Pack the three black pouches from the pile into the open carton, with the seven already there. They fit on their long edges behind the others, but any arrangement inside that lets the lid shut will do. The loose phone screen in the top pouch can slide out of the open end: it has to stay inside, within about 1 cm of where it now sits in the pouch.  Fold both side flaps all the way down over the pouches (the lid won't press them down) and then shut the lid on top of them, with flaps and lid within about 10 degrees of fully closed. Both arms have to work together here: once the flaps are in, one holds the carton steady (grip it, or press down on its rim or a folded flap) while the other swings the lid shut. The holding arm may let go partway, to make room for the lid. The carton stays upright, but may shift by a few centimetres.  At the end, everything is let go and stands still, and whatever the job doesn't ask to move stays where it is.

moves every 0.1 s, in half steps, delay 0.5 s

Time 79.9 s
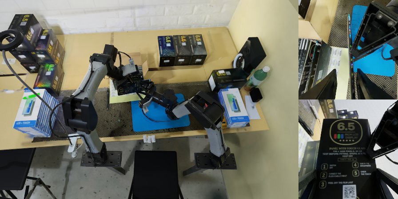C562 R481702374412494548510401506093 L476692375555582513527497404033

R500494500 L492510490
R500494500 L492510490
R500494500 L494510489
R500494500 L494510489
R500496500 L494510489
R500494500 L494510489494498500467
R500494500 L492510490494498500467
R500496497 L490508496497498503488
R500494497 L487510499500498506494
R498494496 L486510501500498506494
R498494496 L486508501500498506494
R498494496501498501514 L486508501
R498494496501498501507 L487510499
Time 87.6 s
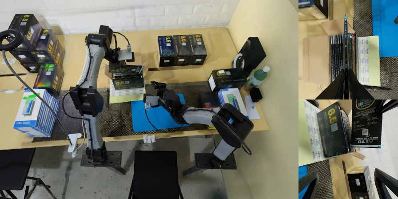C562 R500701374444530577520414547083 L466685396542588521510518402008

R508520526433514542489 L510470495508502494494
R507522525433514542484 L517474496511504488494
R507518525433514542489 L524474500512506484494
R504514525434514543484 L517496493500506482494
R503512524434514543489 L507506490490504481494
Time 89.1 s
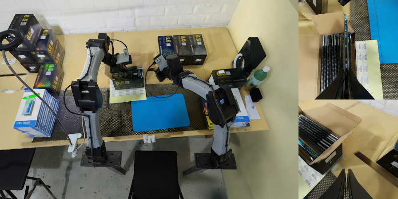C562 R504706409442556558569497572004 L466698399558581511510506401008

R491508498497494506500 L504512496491502489494
R491508498497494506500 L505502494492504490494
R493508499497494506500 L504500496495504493494
R494508500500494506500 L504504498497504494494
R496508502500494506500 L504500498
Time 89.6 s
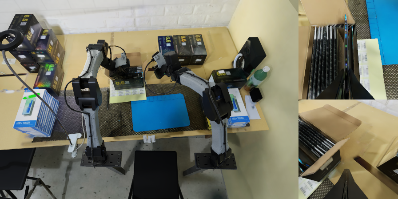C562 R503707412441556558569498573000 L464709399564577504510496401008

R496508502502494504500 L504494498
R494508500502494504500 L504494498
R494508500502494504500 L504494498503502497494
R496508502502494504500 L504494498
R497508503502494504500 L504494498
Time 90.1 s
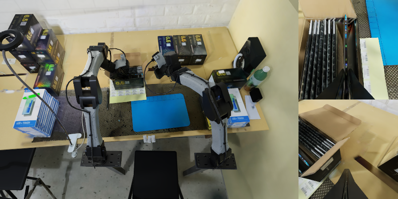C562 R502707412440556557569499572000 L464712400566575501509493401008

R497508503500494503500 L503494500
R496508502502494504500 L503494500
R496508502502494504500 L503494500
R496508502502494504500 L503494500
R496508502502494504500 L503494500
R496508502502494504500 L503494500
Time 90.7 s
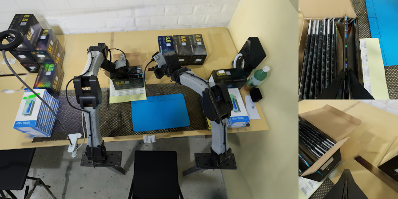C562 R502707412440556557569500572000 L464712400567575501509493401008

R497508500500494503500 L503494500
R497508497 L503494500
R500506497 L503494500
R501504499 L503494500
R503504500 L501494499
R503504500 L501494499
R503504500 L500496500
R503504500 L501496499
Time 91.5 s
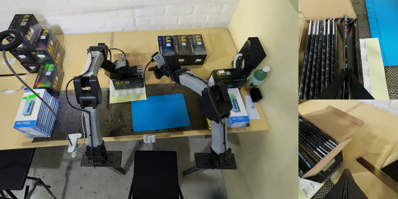C562 R501707411438555556567501574000 L464712400567574501509493401008

R503504500 L501494499
R503504500 L501496499
R503504500 L501496499
R503504500 L501496499
R504504501 L501496499500500500514
R504504501 L501496499500500500508
L500496500500500500505
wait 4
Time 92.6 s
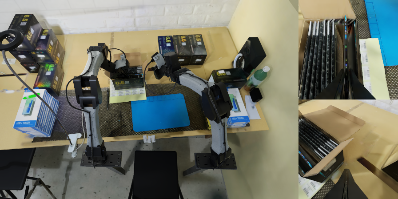C562 R501708411437555555567501574000 L465712399568573501508494401016

L498474496497498503500
L498450493494498503500
L497406489504498501500
L495380479507498501500
L473396476503488500500
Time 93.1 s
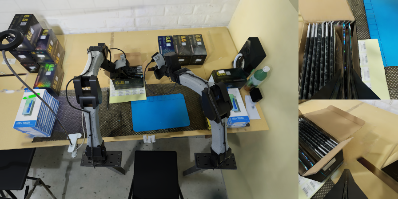C562 R501708411438555555567501574000 L465712399568573501507494400015

L450398484506480500500
L404424484502470507494
L373450483495464512494
L359482486488460513500
L358508493482462514500
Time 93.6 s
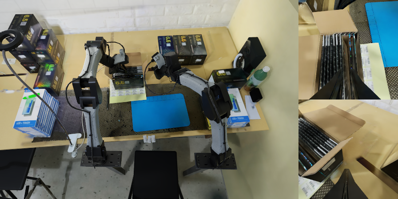C562 R501708411438555555567501574000 L464699402568573507508503400015

L368510500486462512492
L377510508489464512492
L411556498481476510500
L441588490475488507500
L478582483480496504500
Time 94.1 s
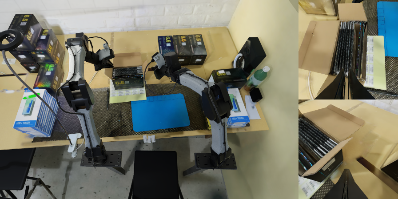C562 R501708411438555555567501574000 L440692404563574523529506404008

L496562483493500502500
L504544490
L503516497509502505500
L502496504512502505500
L503498503506502503500
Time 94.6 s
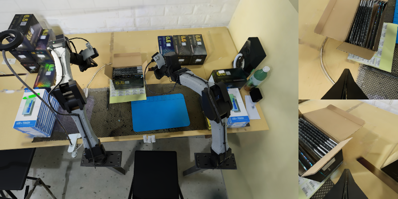C562 R501708411438555555567501574000 L423696404557577529542503410000

L503502500
L504506496
L505508494
L507508493496500499500
L507502493
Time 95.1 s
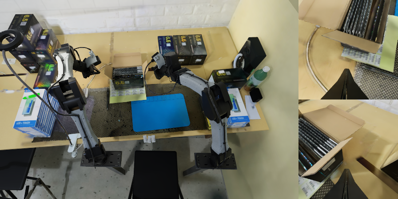C562 R501708411438555555567501574000 L424707403558577527542500409000

L507500493
L507500493
L507500493
L507500493
L505502491
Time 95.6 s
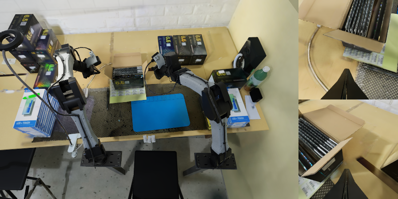C562 R501708411438555555567501574000 L424708404558577527542501409000

L504502493
L503500494
L501496496
L501496496
L501496496
L503496497
L503496497
L501496496
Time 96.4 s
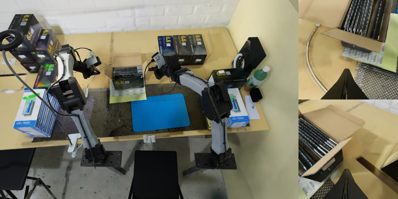C562 R501708411438555555567501574000 L424709403558577526542500409000

L501496496
L501496496
L503496497
R493498505500504497500 L517482496499498504500
R486494509500510494500 L530468497499496510500
R464494510500510494500 L550468499501496511500
R447486511501510496500 L565466505503496511500
R433470499500506497500 L566462508505496510500
R436462488499506499500 L556464513505494507500
R438468482499508499500 L550466513503492508500
R439478478497510497500 L550466513502492507500
R442504475499510499500 L555482514502492507500
R445526472499508499500 L555498517505492507500
R464530484499508499500 L542524516503494503500
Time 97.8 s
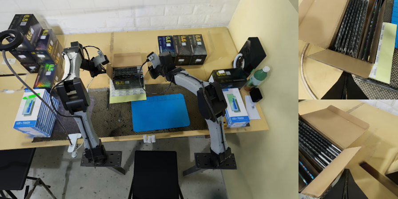C562 R492708412439555557567498574000 L437704403558578525540500408000

R478526494500508500500 L531544517500494500500
R489522498499506501500 L508542518504494501500
R491516495499504504500 L497538519506496503500
R490516493 L495530517506498503500
R491518492494502503500 L494532513
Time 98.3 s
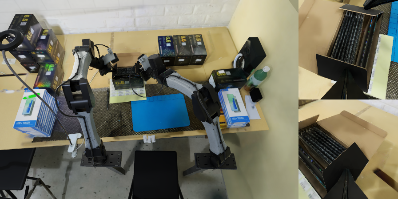C562 R481708407439556556567498574000 L450706404559578523540497408000

R492518490494502500500 L492532509
R492518488493500499500 L490534505
R492518488493500499500 L485508502496498507500
R492518488493500499500 L480480498493498507500
R492518488493500499500 L471452506493498507500
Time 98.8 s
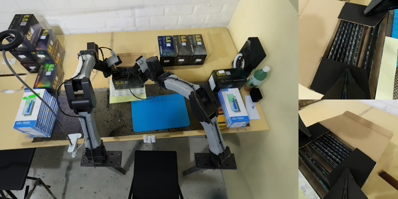C562 R480709407438553558567498574000 L452710406560576525540498409000

R492518488493500499500 L461428513495498506500
R492518488493500499500 L437460540501484490500
R492516488493500499500 L420504559501472472500
R494516489 L411540576503466457500
R494516489 L411544602513462450500
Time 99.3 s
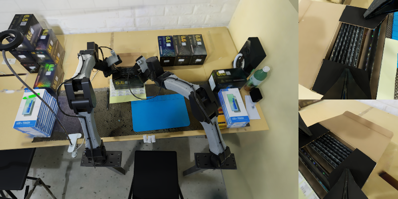C562 R480710407438553558567498574000 L452705407561575526540500408000

R494516489 L436548601520470451500
R494516489 L457550593526476453500
R495516490 L484564577528488460500
R495516490 L499578564528494466500
R497516492 L504576552527498473500
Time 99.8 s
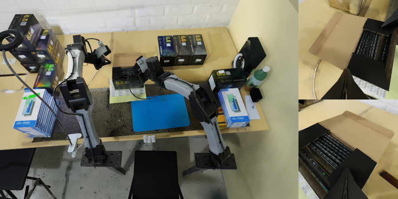C562 R480710407438553558568500573000 L436701418565564541554498416000

R498516493 L505568542524500479500
R498516493 L502544537522500485500
R498514493 L502530531521500489500
R498516493 L501520523515500492500
R498514493 L501520517510500495500
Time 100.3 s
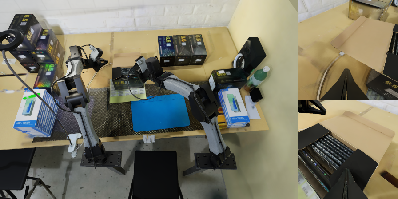C562 R479710407438553558568500573000 L433716428573543553562492422000

R498514493 L501520511507500498500
R498514493 L500522508507500501500
R498514493 L500524506
R498514493 L499526504
R500514494 L499524504503500500500
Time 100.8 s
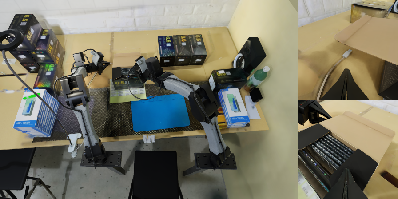C562 R479710407438553558568500573000 L433720432576532557561495421000

R500514494 L499524504
R500514494 L499524504
R500514494 L499526504
R500512494 L500526503
R500512494 L500526503
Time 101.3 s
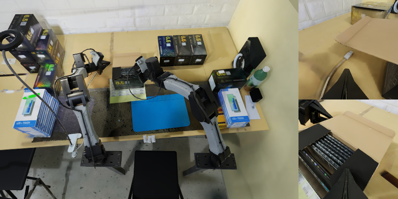C562 R479710407438553558568500573000 L433720433576531557561498421000

R500512494 L500526503
R501512496 L499526504
R501512496 L499526504
R501512496 L499524504
R504512496 L500520503
R504512496 L500518503
R504512496 L500518503
R504512496 L500518503
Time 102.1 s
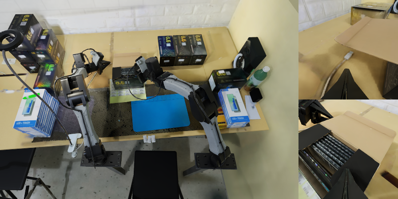C562 R479710407438553557568500574000 L433721433576530557560498420000

R504512496 L499518501
R503512497 L499518501
R503510497 L499518501
R503508497 L500518503
R503508497 L500516503
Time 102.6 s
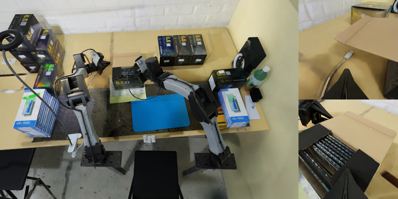C562 R479710407438553557568500574000 L433721433576530557560499420000

R503508497 L500516503
R503508497 L499514501
R503508497 L499514501
R503510497 L499514501
R503508497 L500514503
R503508497 L500514503
R501508499 L499512501
R503508497 L499506501
R503508497 L499504501
R503508497 L500504503
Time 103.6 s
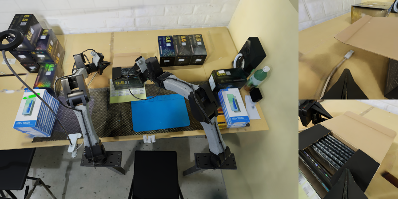C562 R479710407438553557568500574000 L433722433576530557560499420000

R501508499 L500504503
R503508497 L499504501
R503508497 L499504501
R503508497 L499504501
R501508499 L500504503
R503508497 L499506501
R501508499 L499504501
R503508497 L499504501
R503518497 L518500516499498501500
R501526499 L534496528499496504500
R501526499 L555494531499500504500
R503526497 L576492536500502506500
R503526497 L561454531
R503526497 L535420524503498506500
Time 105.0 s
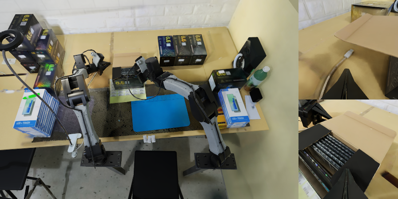C562 R479710407438553557568500574000 L433722433576530557561498420000

R503526497 L504400517506496505500
R503526497 L492382512510498504500
R503526497 L490368505512500505500
R503526497 L492356500515502508500
R503526497 L494348492515504508500
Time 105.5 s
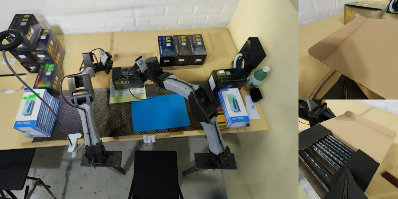C562 R478710407438553557568500574000 L447723435579531552556495417000

R503526497 L496350483513506509500
R503526497 L494366473509504514500
R503526497 L491382468505502518500
R503526497 L493402454501502517500
R503524497 L496414442498504517500
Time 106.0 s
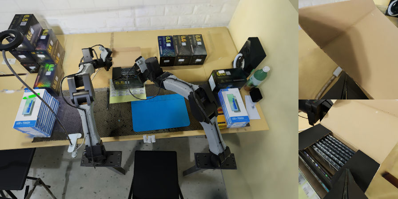C562 R478710407437553557568500574000 L446713436579533551556494417000

R504526498 L497424435498504517500
R504526498 L499432429498504517500
R504526498 L506440427495504520500
R504524498 L514450424494504522500
R514468494501504499500 L512460430494504524500
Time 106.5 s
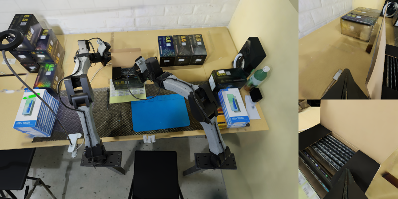C562 R478710407437553558568500574000 L447701431580537547553496415000

R525412490506510497500 L508470432493502526500
R534368474506508497500 L508476437493502526500
R543326461504508498500 L510480439490504526500
R573322455512502505531 L508480440490504526500
R594318461522498512531 L507480439492504527500
